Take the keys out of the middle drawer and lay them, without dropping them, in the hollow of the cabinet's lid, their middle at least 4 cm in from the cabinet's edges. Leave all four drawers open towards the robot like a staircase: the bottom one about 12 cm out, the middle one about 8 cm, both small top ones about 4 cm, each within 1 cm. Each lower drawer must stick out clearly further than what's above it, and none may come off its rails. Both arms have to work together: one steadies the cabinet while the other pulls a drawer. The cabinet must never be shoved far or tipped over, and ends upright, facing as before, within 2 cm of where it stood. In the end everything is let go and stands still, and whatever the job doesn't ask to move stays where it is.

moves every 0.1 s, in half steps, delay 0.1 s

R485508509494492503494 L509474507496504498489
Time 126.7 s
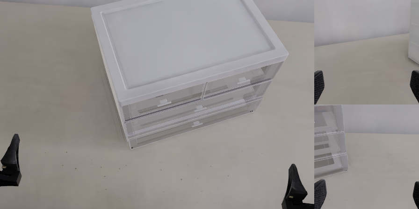C561 R575634288511528595599499488100 L422627304502520598598517495099

R471516517486484505494 L519446516490510497489
R460520524483480508500 L526422524488512497493
R470510519488484505500 L522440518492510497500
R468504521490486505493 L524444518492510497488
R464504525486484505493 L528442522492512495488
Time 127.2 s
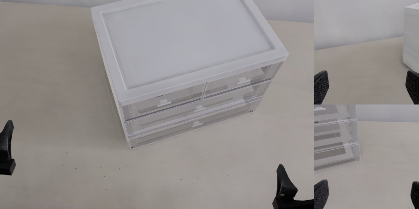C561 R569640291500539592600504498092 L425616307507525597598517489084

R454506530484480505500 L534428527492514495493
R468496525492486505500 L526446520494510495500
R462498529492486503491 L534456527490512495488
R455504534488484503491 L545462536484516497488
R443510541484480505495 L558454545482520498493
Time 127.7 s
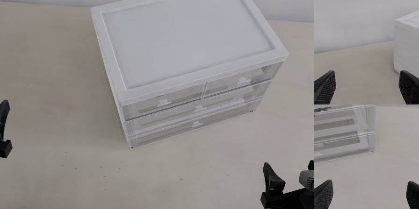C561 R561644295488551585599506510080 L431605312515531594597514479067

R436512548486480503489 L565464551478520498489
R430516550488482503489 L567480554474518500489
R428516552490482501494 L565494555472518502493
R428518554494486497489 L565502557474516502487
R428520554497488494489 L567506556474514502488
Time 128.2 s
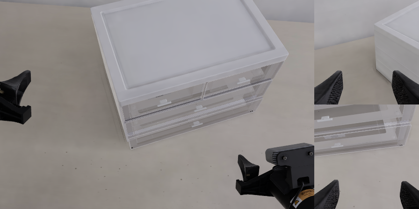C561 R548650302475562574597511523065 L443600323526546585593511465051

R431522556501488492494 L573510558474514502494
R452512542503492494500 L552508540482510502500
R448512543507492493489 L552508540484508501488
R442516545507494491489 L558510545482508502488
R430522554509494489494 L569506554480510502493
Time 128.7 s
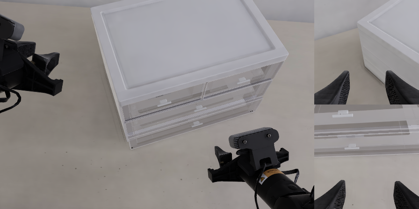C561 R536657309474566571595506529049 L454603333531559575590507457034

R450512543509496491500 L552504540486508501500
R472502529508498495500 L551506538486506501488
R489496515506500497500 L560508543486506499488
R493494511 L571508554484508499493
R495494510 L551508538488506499500
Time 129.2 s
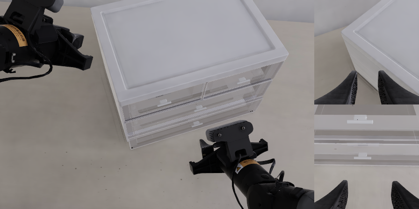C561 R531659313476565572595501531049 L465604343532567567588505452022

R495494510 L553508537490506499488
R495494508 L560508541490506499488
R496496504 L568506548490506499493
L553506535492504499500
L547506528492502499489
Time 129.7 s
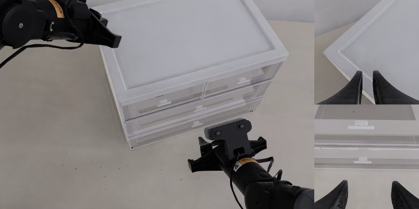C561 R530658315476564573595501531049 L475606352534571562586503449011

L542506524494502499489
L540504525496502498500
L534504521
L530504517496502498500
L525502514
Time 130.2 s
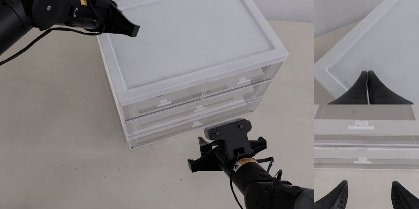C561 R530658315476564573595501530049 L481607357535572560586501448000

L523502512
L523502510
L523502510
L523502510
L517502507
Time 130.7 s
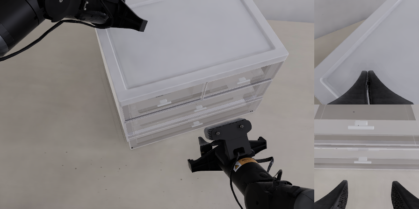C561 R530658315476564573595501530049 L484607360535573559585501448000

L512500501
L510500499
L508500499
L508500499
L508500499
L508500499
L504500498
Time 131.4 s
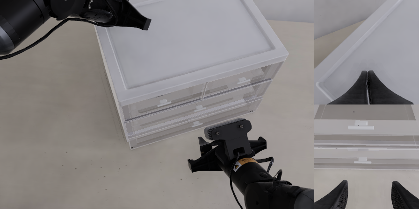C561 R530658315476564573595501530049 L486608360535573558585500448000

hold
hold
hold
R487516517 L490526501
R479530530 L482546502
R475534538 L476554504
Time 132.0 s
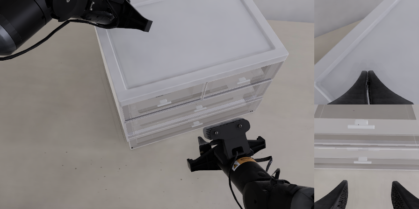C561 R529661317477565573595500530049 L485612360535575557585500448000

R480522528 L481532508
R482518524 L489510509504500496500
R486516523502498502500 L495498506506500495500
R488516523 L494502505
R493510517 L494502505
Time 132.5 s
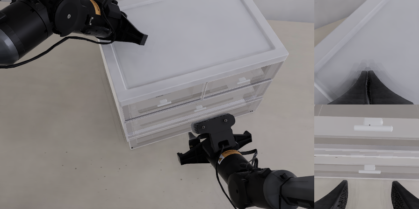C561 R525666321476564573595500532049 L484617360535574557585500447000

R495508516 L494508503
R495506516 L494514503
R495506516 L494516503
R497506516 L494516501
R497506516 L492516499
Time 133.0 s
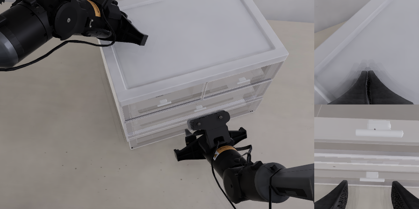C561 R524668324476564573595500532049 L484617361536572559585500447000

R497504516 L492516499
R499502512500502502460 L492516499
R501500506500502502460 L492516499
R502500504500500502465 L492516499
R500500502500500502473 L492514497
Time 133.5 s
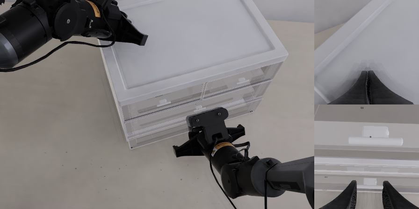C561 R523668326476564573595500532028 L484617361537572559585500447000

R500500500498500502473 L494514497
R500500500498500502473 L494514499
L494512499
L494512497
L494512497
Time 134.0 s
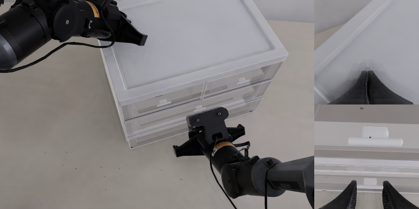C561 R523668326475564573595500532028 L484617361537571559585500447000

L496512498
L496510498
L498510498
L498508498
L498506498
L498506498
L498506500
L498506500
L500506498
L498506500
L498506500
L500504498
L500504498
L500504500
L500504500
L500504498
L500504498
hold
L500506500
L500510500
L500510498
L500510498
L500508500
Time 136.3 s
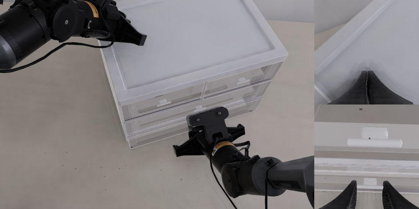C561 R523668326475564573595500532028 L484617361537571560585500447000

L500508500
L500508498
L500508498
L500510500
L500508500
L500508498
L500510498
L500508500
L500510500
L500510498
R505500488498500498490 L500508498
R508502477496500498490 L500508500
R520502450490500497490 L500510500
R528500427487500493490 L500508498
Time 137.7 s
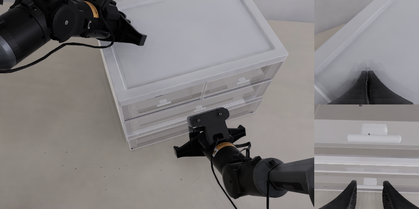C561 R524668324475566571595501532029 L484617361537571560585500447000

R524500434487500493490 L500508498
R526500433489500493490 L500510500
R525498438490500495490 L500510498
R525498438490500495490 L500508498
R516498458494500495490 L500508498
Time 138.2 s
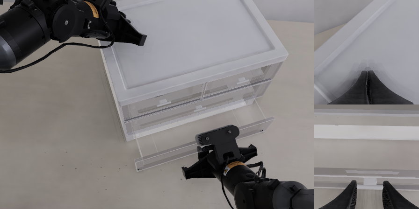C561 R529668309478574564595501531029 L484617361537571560585500447000

R515498467495500494490 L500510500
R514496471 L500508498
R514496471498498496490 L500510498
R512496475 L500508498
R510496481498498496490 L500508500
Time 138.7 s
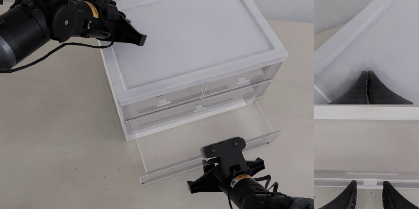C561 R531668303479577561595501531029 L484617361537571560585500447000

R511496483 L500510498
R509496485 L500508498
R509496485500498496490 L500508500
R509494487 L500510500
R507494493 L500510498
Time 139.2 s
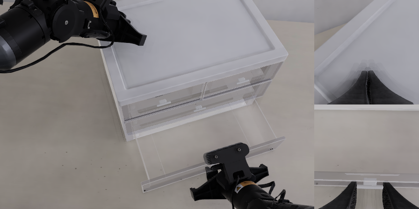C561 R533668299480579558595502531029 L484617361537571560585500447000

R506494497 L500508498
R504494502 L500510498
R502494504 L500510498
R502494504 L500510498
R502494504506498497490 L500510498
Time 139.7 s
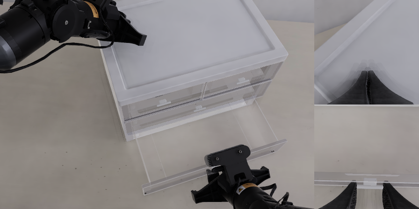C561 R533668298480579558595502531029 L484617361537571560585500447000

R503494506 L500508498
R503494506 L500508498
R503496506 L500508500
R503496506 L500510498
R503496508 L500508498
R503496506 L500508500
R503496506 L500510500
R501496506504500498519 L500508498
R501496506502500498519 L500508498
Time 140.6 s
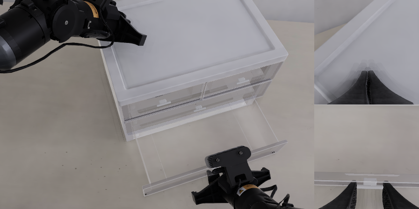C561 R533668298480579558595502531030 L484617361537571560585500447000

R501496506502500498516 L500510500
L500510500
R495506494 L500510498
R495506494 L500508498
R496504496 L500510498
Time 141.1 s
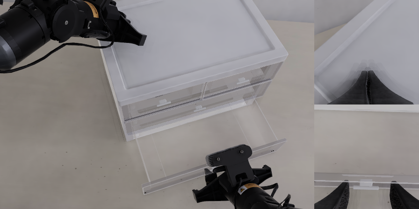C561 R534667299481577560595499531046 L484617361537571560585500447000

R504492474498498502500 L500510498
R512482453 L500508500
R512460457509496513500 L500508498
R515448467516496521500 L500508498
R511436483523494530500 L500510498
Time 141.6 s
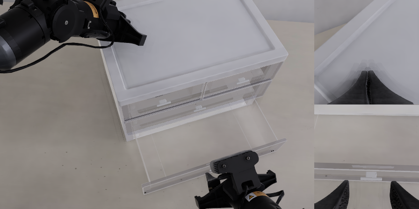C561 R534660294474572564595505532046 L484617361537571560585500447000

R507430491527494532500 L500510500
R500438504521496530500 L500508498
R497448514510500527500 L500508498
R492468523498502520500 L500508498
R486480527489500513500 L500508498
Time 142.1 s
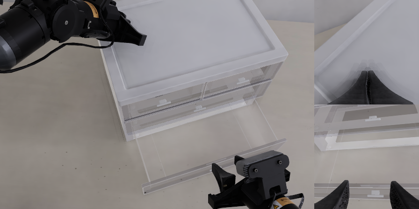C561 R533647297460556573592521534046 L484617361537571560585500447000

R483484534484500505500 L500510498
R485490535482498500500 L500510498
R487498533481496492500 L500510498
R489504533481496488500 L500508500
R491506535482496481500 L500510498
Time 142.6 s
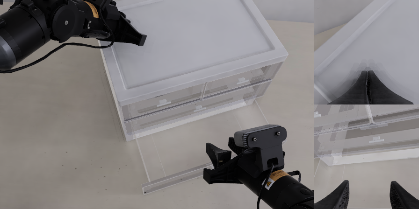C561 R530641305459560569591526532046 L484617361537571560585500447000

R491508537484498477500 L500508498
R493512531486496477500 L500508498
R496512522492502477500 L500508500
R498516526494504472500 L500510498
R500514518496504478500 L500510498
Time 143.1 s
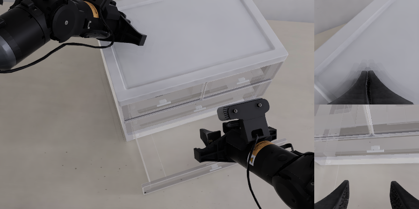C561 R528641312466570563593516533046 L484617361537571560585500448000

R500514524500504474500 L500510498
R500516524502502474500 L500508500
R498518524502504476500 L500508498
R504516518500504482500 L500508498
R503514514503504484500 L500508498
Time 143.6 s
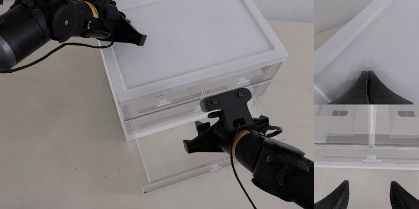C561 R526642317476572565595502532046 L484617361537571560585500447000

R503514514505502484500 L500510498
R503514516504502482500 L500510498
R504512518506502481500 L500510498
R504512518506504481500 L500508498
R505512514505504486500 L500508498
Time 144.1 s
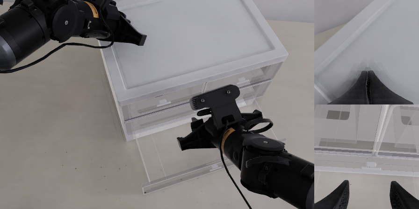C561 R525643320482572567594493533046 L484617361537571560585500448000

R507510509503504490500 L500508500
R508508503501504494500 L500508498
R508506501 L500508498
R508508501 L500510498
R508508501 L500510498
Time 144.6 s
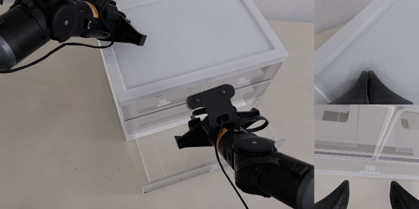C561 R525644321484571569594490532046 L484617361537571560585500448000

R508506501 L500508500
R506504499 L500508498
R502504500 L500508498
R502502500 L500510498
L500510498
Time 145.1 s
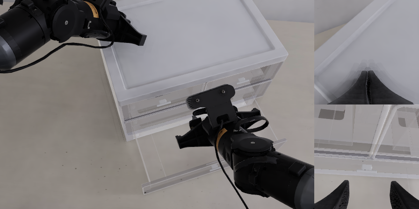C561 R525644321486571569594488531046 L484617361537571560585500448000

L500508498
L500508498
L500510498
R497512506 L500508500
R495522514 L500508498
R493528517 L500508498
R491524517 L500510498
R493514511 L500510498
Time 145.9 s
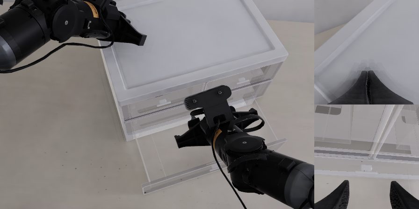C561 R525648323488571569594486530046 L484617361537571560585500448000

R491510511 L500508498
R491508513 L500508498
R493506513 L500510498
R491504515 L500510498
R489504517 L500508500
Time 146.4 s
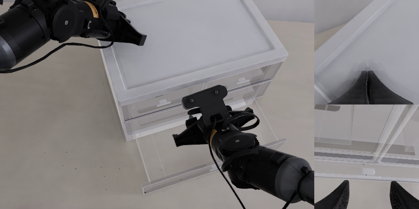C561 R525650325488572569594487531046 L484617361537571560585500448000

R489502517 L500508498
R491500511498498504460 L500508498
R493498507498498504460 L500510498
R494498505500498502468 L500510498
R496498504500500502472 L500508498
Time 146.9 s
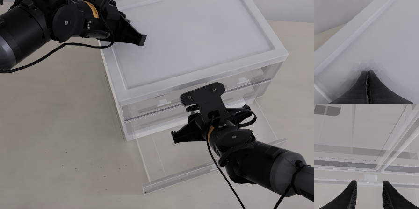C561 R524651326487572568594487531029 L484617361537571560585500448000

R496498504500500504472 L500508498
R496498502500498502472 L500508498
R496498502 L500508498
L500510498
L500508498
L500508498
L500510498
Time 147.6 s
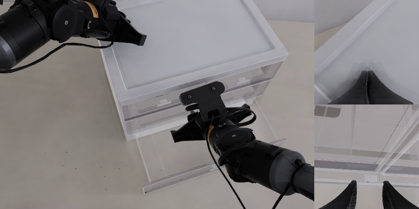C561 R524651327487572568594487531029 L484617361537571560585500448000

L500508498
L500510498
L500508498
L500508498
L500508498
L500510498
L500510498
L500508498
R505500486496502500490 L500508498
R510500473494502499490 L500510498
R517500446488502495490 L500508498
R525500422484502495490 L500508498
R527500423484502495490 L500510498
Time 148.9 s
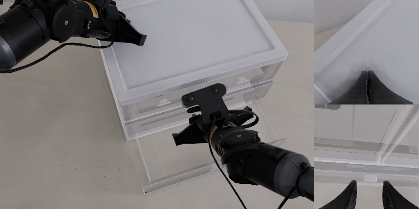C561 R525651322488575565594488532029 L484617361537571560585500448000

R529500419484504495490 L500508498
R531500415483504493490 L500508498
R527500423485504493490 L500510498
R529500419483504493490 L500510498
R531498415481504492490 L500508498
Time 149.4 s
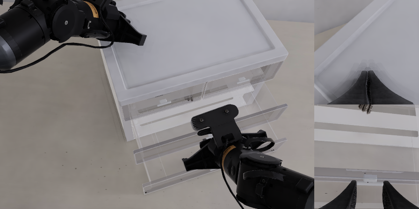C561 R530651307491582557594488531029 L484617361537571560585500448000

R527498423483502493490 L500510498
R529498421483504493490 L500508498
R529498423485502493490 L500508498
R530498425485502493490 L500510498
R520496448490502495490 L500510498
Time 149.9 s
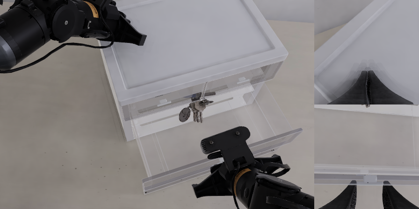C561 R535651293496588547594488531029 L484617361537571560585500448000

R518496456492502495490 L500508498
R517496460492502495490 L500508498
R517496460494500497490 L500510498
R515498465494500497490 L500510498
R515498471494500497490 L500510498
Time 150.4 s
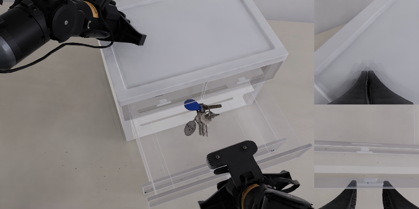C561 R537650286497590543595488530029 L483617361537571560585500448000

R514496475496500496490 L500510498
R512496475 L500508498
R514498475496500496490 L500510498
R514498475496500496490 L502510498
R510498481 L502510498
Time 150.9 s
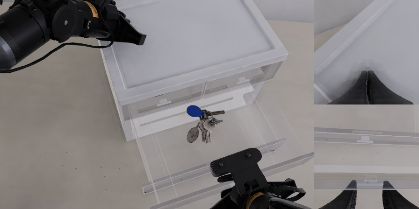C561 R539650282498591540595489530029 L483617361537571560585500448000

R509498487 L502510498
R507498491 L502510498
R507498491 L502510498
R507498491 L502508498
R507498493 L502510498
R508498495 L502510498
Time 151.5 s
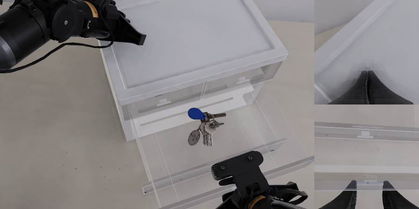C561 R539650281498592540595489530029 L483617361537571560585500448000

R506500497 L502510498
R504500498 L502510496
R504500500 L502510496
L502510496
L502510496
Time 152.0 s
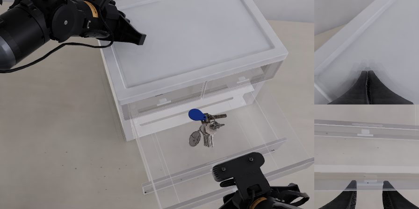C561 R539650280498592539595489531029 L483617361537571560585500448000

L502510496
R502500500500500498518 L502510496
R502500500500500498518 L502510496
R502500500500500498516 L502510496
L502508498
R494502501 L502508498
R494504501 L502508498
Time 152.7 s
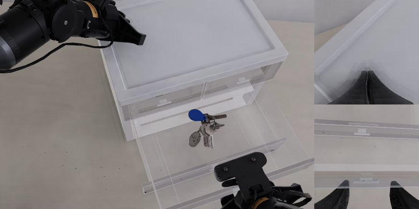C561 R540649280500592540595487530046 L483617361537571560585500448000

R496502500 L502508498
R506486477500498504500 L502508498
R514468455503498510500 L502508498
R515428463506498520508 L502508498
R518400478508502525508 L502508498
R511412509497504516507 L502508498
R504436528488506505500 L502508498
